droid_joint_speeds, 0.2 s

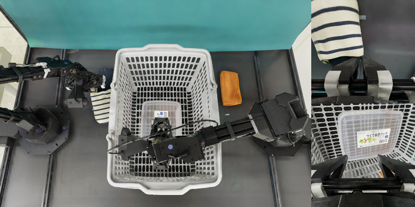R joints 16 29 -30 -18 98 15, -71 -1 182, 35 -4 -94, 94 0 35, 62. L joints 45 -11 54 -6 40 140, 166 286 41, 3 -13 -99, 1 99 -13, 1. Camera -239 21 953, 35 0 -94, 1 -100 0

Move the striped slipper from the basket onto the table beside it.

[0.01, 0.00, -0.01, 0.00, 0.01, 0.00, 0.00, 0.00, 0.00, 0.00, -0.01, 0.01, 0.01, 1.00]
